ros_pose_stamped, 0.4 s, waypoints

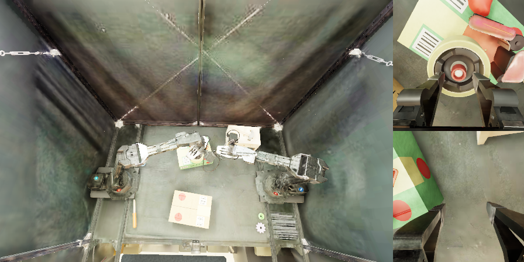R 169 -168 123, 24 10 -97, -15 -98 -13, 53. L 161 8 163, -1 -1 -100, 77 -64 -1, 40. Camera -175 8 1137, 44 0 -90, 2 -100 1
right_pose: {position: {x: 0.1691, y: -0.1679, z: 0.1231}, orientation: {x: -0.988, y: 0.081, z: -0.117, w: 0.058}}
right_gripper: {position: 0.0532}
left_pose: {position: {x: 0.1611, y: 0.0085, z: 0.1634}, orientation: {x: -0.906, y: -0.424, z: 0.007, w: 0.000}}
left_gripper: {position: 0.0401}

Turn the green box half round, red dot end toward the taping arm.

right_pose: {position: {x: 0.1698, y: -0.1649, z: 0.1496}, orientation: {x: -0.988, y: 0.081, z: -0.118, w: 0.063}}
right_gripper: {position: 0.0537}
left_pose: {position: {x: 0.2071, y: -0.0105, z: 0.1902}, orientation: {x: -0.943, y: -0.327, z: 0.030, w: -0.058}}
left_gripper: {position: 0.0461}
